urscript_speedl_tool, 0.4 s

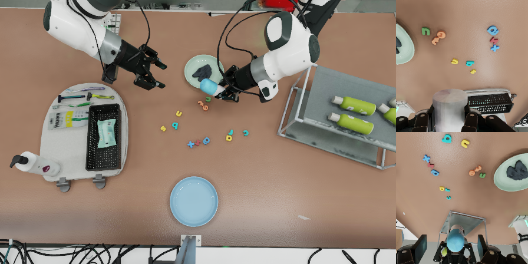R -112 698 438, 71 71 -5, 3 4 100, 74. L 79 775 426, -64 77 5, -7 0 -100, 38. Camera 1035, 1 95 33, 100 -1 0

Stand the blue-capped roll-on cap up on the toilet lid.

speedl(in_tool([-0.085, -0.015, 0.022, -0.01, -0.04, -0.01]), a=5) # right
rq_move(44) # right
speedl(in_tool([-0.062, 0.015, 0.051, -0.05, -0.13, -0.06]), a=5) # left
rq_move(255) # left
